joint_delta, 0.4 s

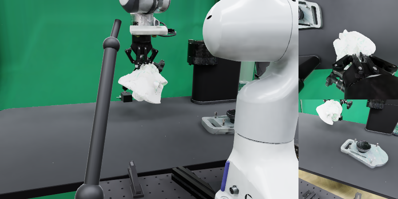R joints -14 24 27 -107 -13 128 18, 623 115 198, 1 -1 -100, 1 100 -1, 15. Camera -428 332 380, 94 -22 -27, -23 -97 2

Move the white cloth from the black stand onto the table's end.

R497489504508516480490485
